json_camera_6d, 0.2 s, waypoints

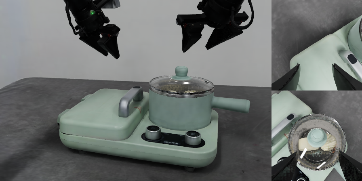R 135 -96 611, -27 58 77, 90 -14 41, 61. L -69 -99 748, 42 68 60, 66 23 -72, 45. Camera 337, 0 -95 -30
{"right": {"position": [0.135, -0.096, 0.611], "rotation": [-0.345, -0.805, 0.483, 0.900, -0.136, 0.415], "gripper": 0.061}, "left": {"position": [-0.069, -0.099, 0.748], "rotation": [0.624, -0.696, 0.355, 0.660, 0.226, -0.716], "gripper": 0.045}}

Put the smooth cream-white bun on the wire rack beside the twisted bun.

{"done": true}
